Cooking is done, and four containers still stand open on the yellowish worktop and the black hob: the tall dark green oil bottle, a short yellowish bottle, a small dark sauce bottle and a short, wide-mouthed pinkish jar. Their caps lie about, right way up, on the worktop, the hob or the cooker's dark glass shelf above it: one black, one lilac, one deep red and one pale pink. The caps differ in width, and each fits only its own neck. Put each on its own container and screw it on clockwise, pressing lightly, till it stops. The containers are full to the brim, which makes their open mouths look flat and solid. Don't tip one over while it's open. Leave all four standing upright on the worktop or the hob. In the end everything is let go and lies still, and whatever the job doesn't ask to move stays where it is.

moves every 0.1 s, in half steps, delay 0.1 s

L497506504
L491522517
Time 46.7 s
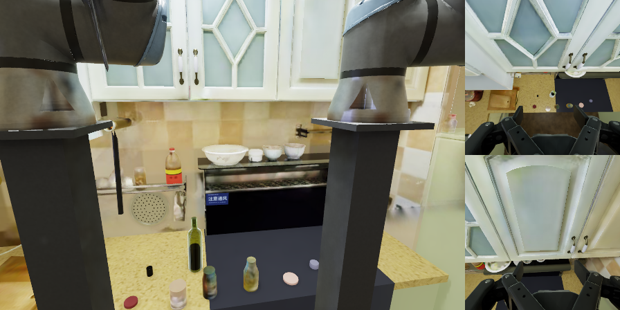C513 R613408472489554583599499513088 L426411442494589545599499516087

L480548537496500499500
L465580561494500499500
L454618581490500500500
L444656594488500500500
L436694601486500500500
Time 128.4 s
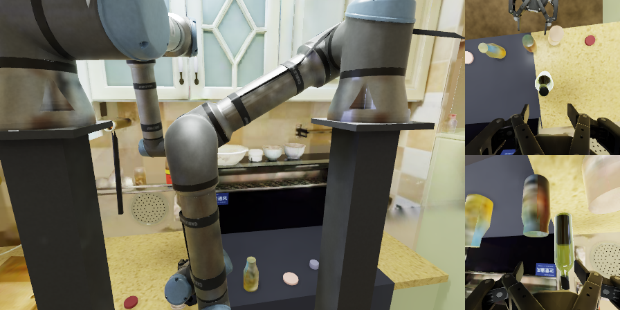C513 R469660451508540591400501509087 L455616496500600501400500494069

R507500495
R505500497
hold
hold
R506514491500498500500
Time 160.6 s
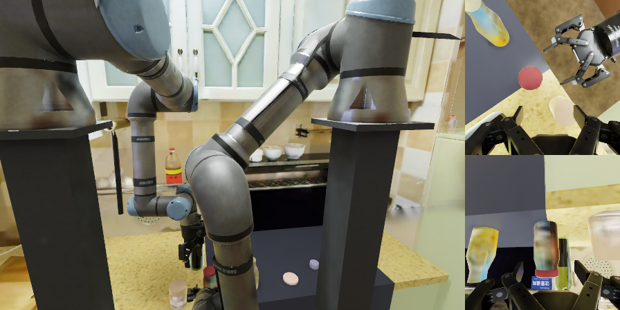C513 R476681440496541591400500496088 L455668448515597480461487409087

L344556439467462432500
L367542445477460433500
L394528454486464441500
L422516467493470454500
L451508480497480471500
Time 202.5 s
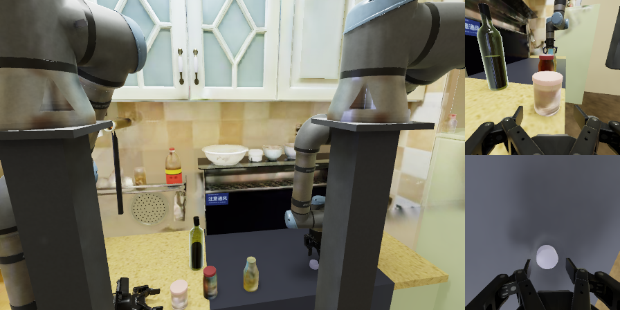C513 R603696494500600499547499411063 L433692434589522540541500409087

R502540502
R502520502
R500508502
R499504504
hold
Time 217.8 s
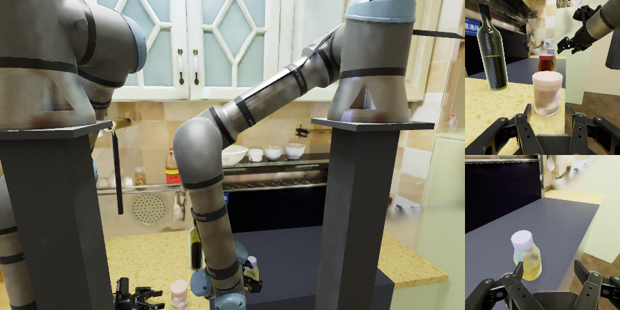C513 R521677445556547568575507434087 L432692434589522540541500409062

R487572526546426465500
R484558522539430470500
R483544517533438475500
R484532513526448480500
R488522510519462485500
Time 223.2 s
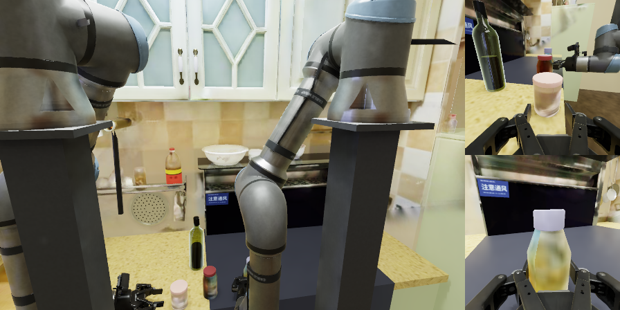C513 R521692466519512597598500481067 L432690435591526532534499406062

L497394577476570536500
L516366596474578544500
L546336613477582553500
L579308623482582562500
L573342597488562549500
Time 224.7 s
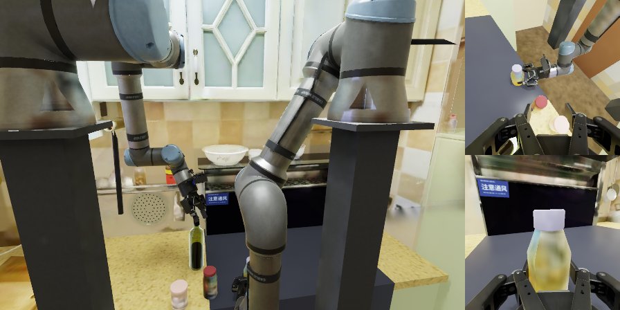C513 R521692466519512597598500481067 L471620464541581459457478413062

L645340459523526530500
L640344449526524527500
L626360448525520522500
L597390455519514517500
L562428468512510510500
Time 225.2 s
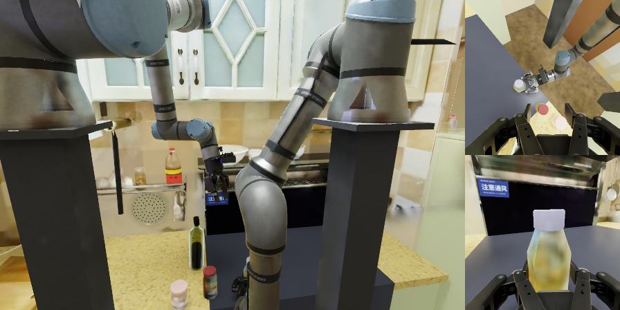C513 R521692466519512597598500481067 L492598458523591465448481417062

L536456482507506507500
L518476491504504503500
L509488495
L504494499
L502496500
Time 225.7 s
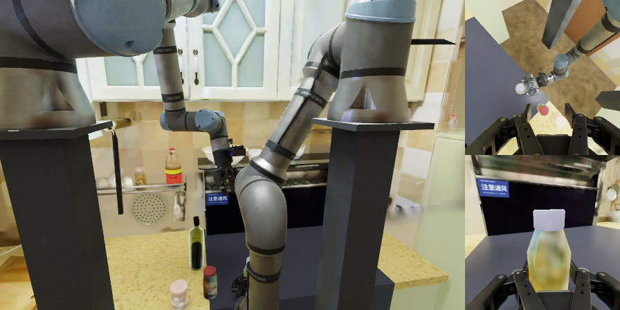C513 R521692466519512597598500481067 L498591455518593468446482418062

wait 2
L507512509504500503500
L520554524509504506500
L541612545516508511500
L563682559524514516500
L583742563531518519500
L571704548528516515500
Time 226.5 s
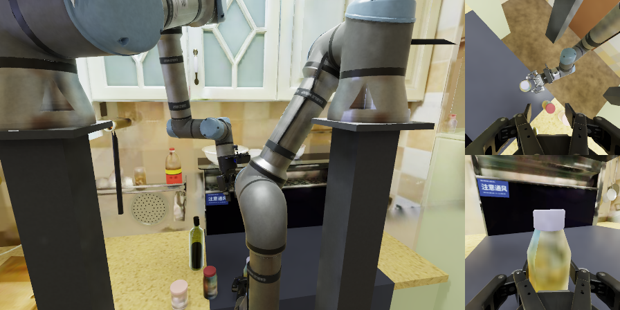C513 R521692466519512597598500481067 L502601460514595473444485418062

L577730535532516515500
L580740518534516516500
L563692509526512513500
L562698494529512511500
L554678483527510511500
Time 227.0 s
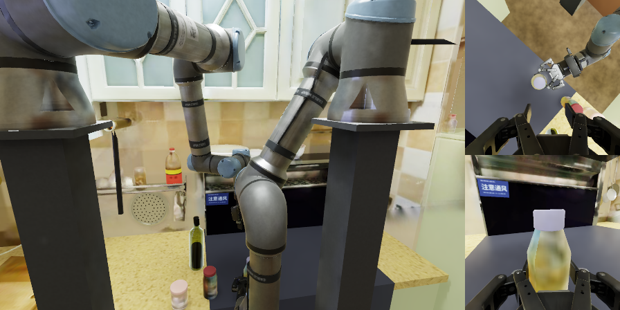C513 R521692466519512597598500481066 L514635466504599489438494422062

L542650479523510508500
L528608480515506505500
L515568484510504504500
L506538489
L501520492
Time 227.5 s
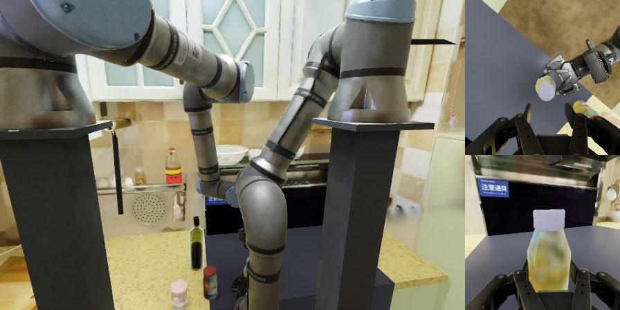C513 R521692466519512597598500481066 L520654464500600499435500424062

L499512494
L499508496
L499506496
L498504498
hold
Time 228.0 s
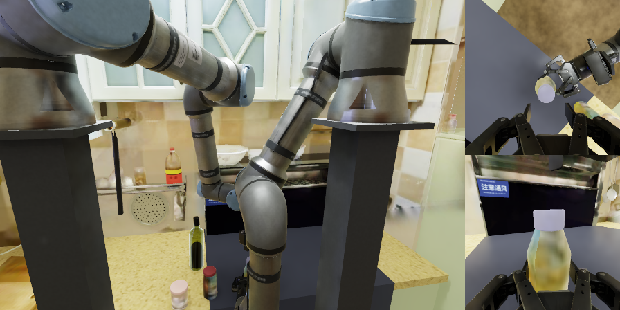C513 R521692466519512597598500481066 L520656464500600500435500424062

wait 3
L502524500
L506576501
L509626497
L509638493
L508610491
L505572493
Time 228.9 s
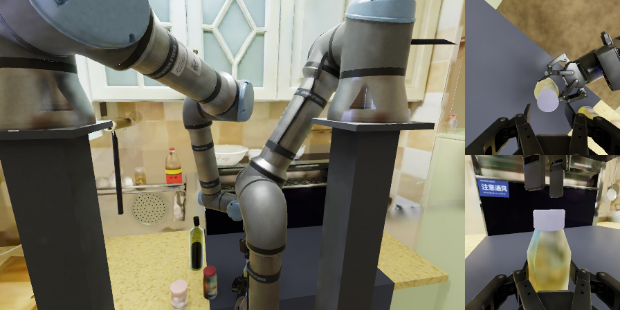C513 R521692466519512597598500481066 L521668464500600500435500424062

L503540494
L503520496
L502508498
L502504498
hold
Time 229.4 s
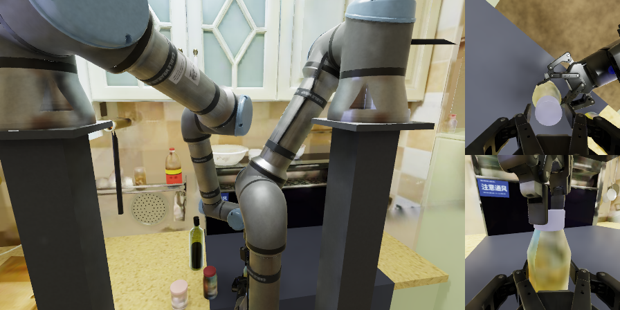C513 R521692466519512597598500481066 L521675463500600500435500424062

hold
L500500498500500500482
L500498498500500500482
L500498498500500500478
L500498498500500500478
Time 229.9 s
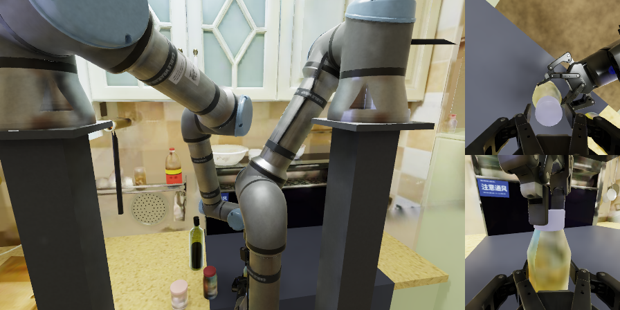C513 R521692466519512597598500481066 L521675463500600500435500424058

L500496500500500500486
L500496500
L500498500500514500460
L502500500500528500460
L502500500500542500460
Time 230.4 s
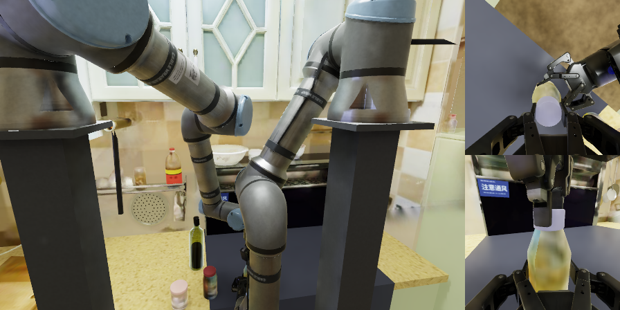C513 R521692466519512597598500481067 L521675463500600500434500425043

L502500500500550500490
L502500500500554500490
L502500500500556500490
L502500500500556500490
L502500500500558500490
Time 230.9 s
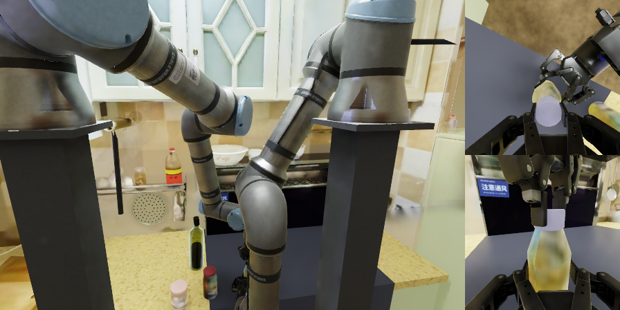C513 R521692466519512597598500481067 L521675463500600500416500446043

L502500500500558500490
L502500500500558500490
L502500500500558500490
L502500500500558498490
L502500500500558498490
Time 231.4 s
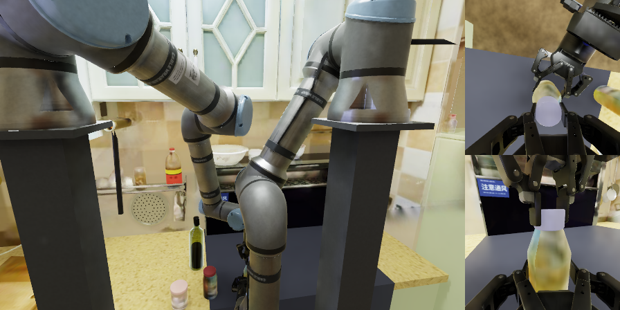C513 R521692466519512597598500480067 L521675463499600500404499470043

L502500500500558498490
L502500500500558498490
L502498500500558500490
L502498500500558500490
L502498500500556500490
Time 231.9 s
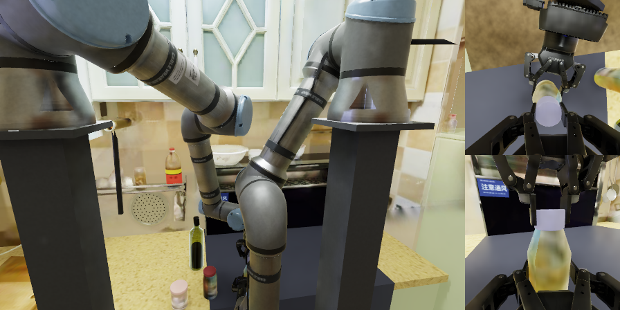C513 R521692466519512597598500480066 L521675463500600500400500500043

L502498500500558500490
L502500500500558500490
L502498500500558500490
L504498501500558500490
L504498501500558500490
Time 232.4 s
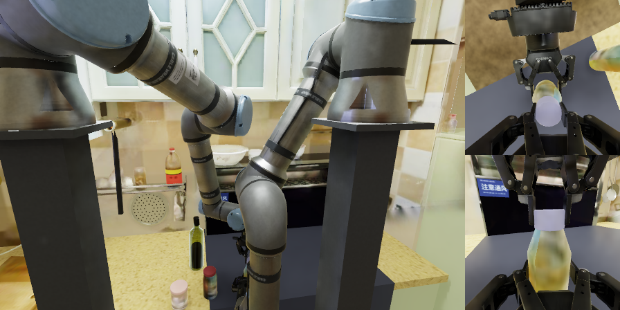C513 R521692466519512597598500480066 L521675463500600500404500530043

L504498501500558500490
L504498501500558500490
L504498501500558500490
L504498501500558500490
L500500500500500500490
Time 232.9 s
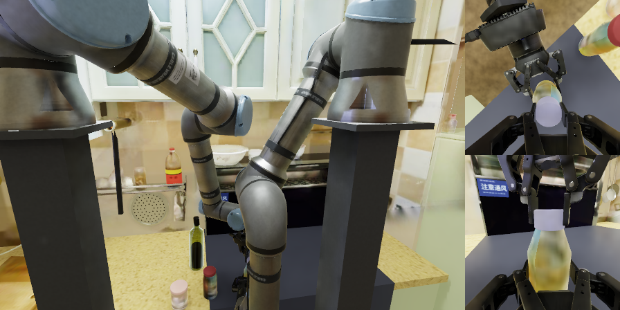C513 R521692466520512597598500480066 L521675463499600500417500556044

L500500500500500500490
L498498500500490500490
L498498500500494500490
L498498500500506500490
L498498500500518500490
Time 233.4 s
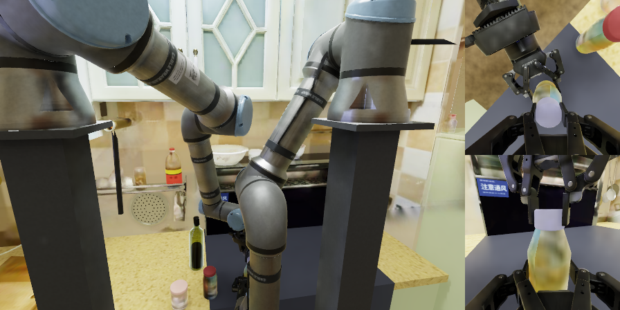C513 R521692466520512597598500480066 L521675463499600500419499559044

L500498502500526500490
L500500500500500500490
L500500500500500500490
hold
L500498500
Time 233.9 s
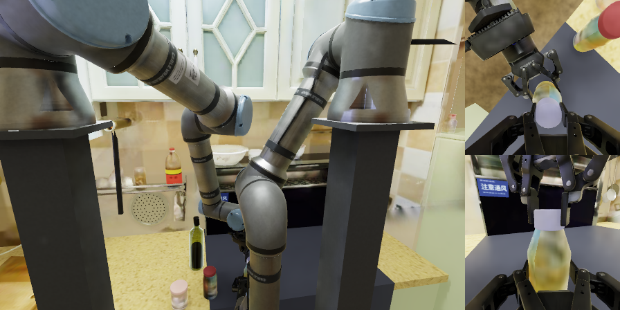C513 R521692466519512597598500480066 L521675462499600500422499563044

hold
hold
R498498500500500500522 L500498500500500500520
R498498500500500500522 L500498500500500500520
R498498500500500500522 L500498500500500500520
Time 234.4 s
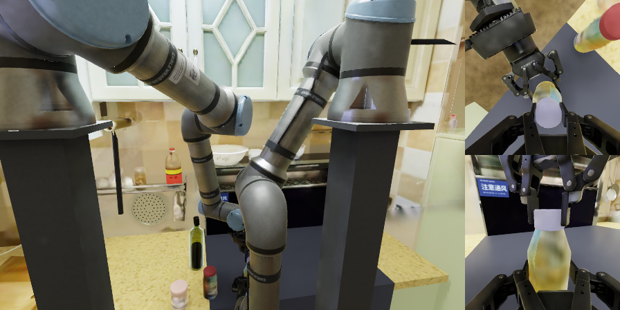C513 R521692466519512597598500480066 L520675462499600500422499562044

R498498500500500500522 L500498500500500500520
R498500500500500500522 L500498500500500500520
R500500500500500500508 L502498502500500500506
L502498502
L503498505
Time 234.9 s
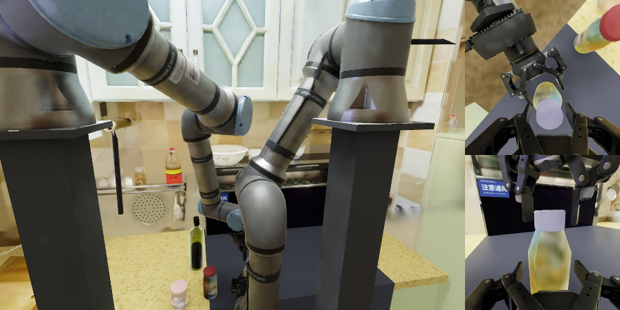C513 R521692466519512597598500481087 L520675462499600500422499562063

L503498505
L501498504
L503498505
L501498504
L501498504
L501498504
L501498504
L501498504
L502498502
L502498502
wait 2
R493502481
R482500436498500500500
R475490394
R475482382
R481482406
R488484437
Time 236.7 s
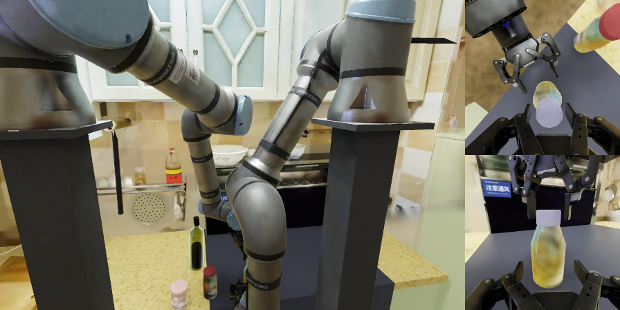C513 R519691457519513597598500481087 L521675462499600500422499562063

R494490464
R497494483
R497496491
R497498495
R496498497
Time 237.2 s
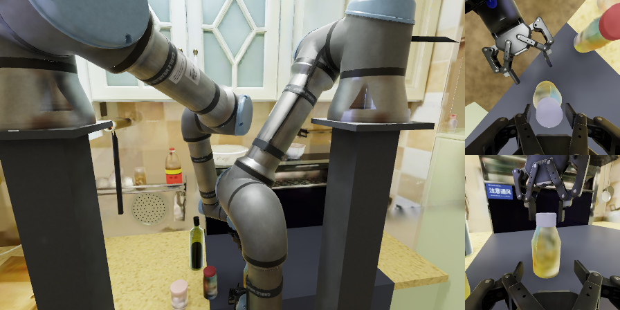C513 R518690451519513597598500480087 L521674462499600500422499562063

R496500497
R496500497
R496500499
R496500499
hold
L500460500
L500420500
L500382502
L502356502
L500382500
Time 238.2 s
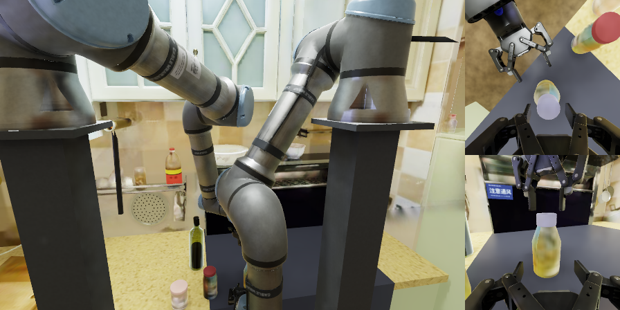C513 R518690450519513597598500480087 L521665462499600500422499562063

L500416500
L500452500
L500476500
L500488500
L500494500
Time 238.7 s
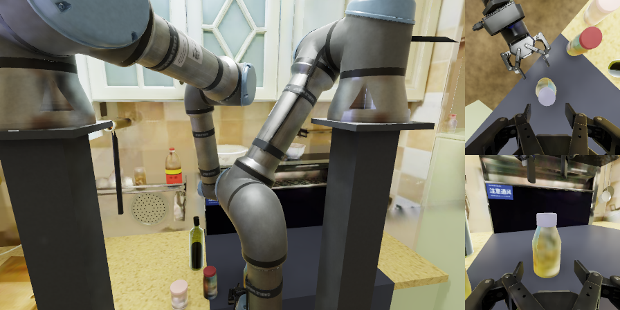C513 R518690450519513597598500481087 L521655462499600500422499562063

hold
hold
hold
hold
hold
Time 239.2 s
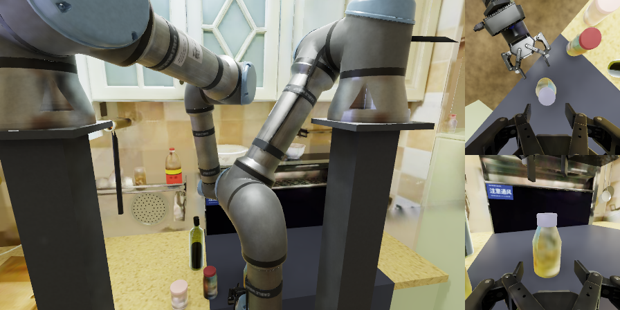C513 R518690450519513597598500481087 L520654462499600500422499562063

hold
hold
hold
hold
hold
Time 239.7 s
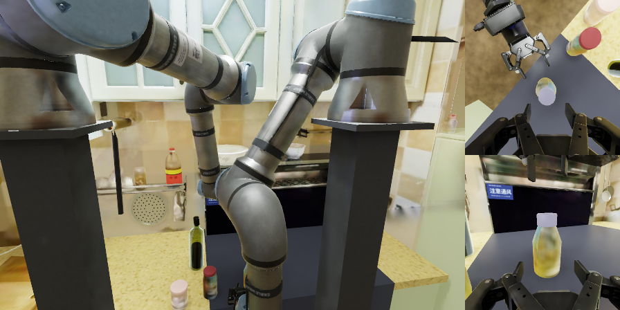C513 R518690450519513597598500481087 L521654462499600500422499562063

hold
hold
hold
hold
hold
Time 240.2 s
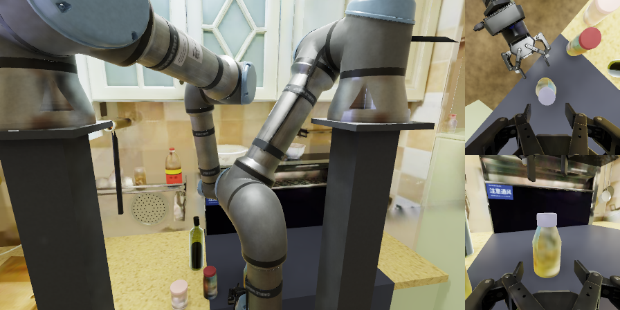C513 R518690450519513597598500480087 L521654462499600500422499562063

done
